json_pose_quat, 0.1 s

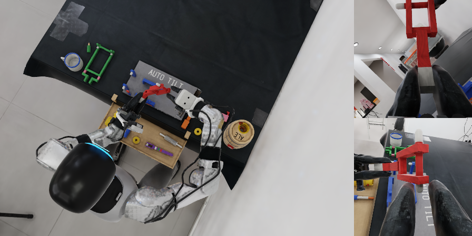R 338 -27 180, 12 93 -35, 98 -6 20, 16. L 287 57 128, 91 -20 35, 13 -68 -72, 14. Camera 101 -177 1220, 16 9 -98, 49 -87 0
{"right": {"position": [0.338, -0.027, 0.180], "rotation": [0.329, -0.557, -0.603, -0.467], "gripper": 0.016}, "left": {"position": [0.287, 0.057, 0.128], "rotation": [0.269, -0.485, 0.297, -0.778], "gripper": 0.014}}

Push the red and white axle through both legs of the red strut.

{"right": {"position": [0.339, -0.031, 0.173], "rotation": [0.322, -0.566, -0.604, -0.459], "gripper": 0.017}, "left": {"position": [0.287, 0.058, 0.128], "rotation": [0.268, -0.487, 0.301, -0.775], "gripper": 0.000}}
